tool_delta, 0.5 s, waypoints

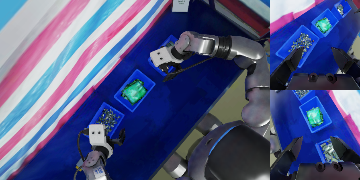R 92 773 183, -45 81 -38, -40 19 90, 74. L -78 767 -30, 24 77 59, 95 -32 2, 75. Camera 890, 0 99 14, 100 0 0

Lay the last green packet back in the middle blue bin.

R494502487499503505501 L500500499500500500499
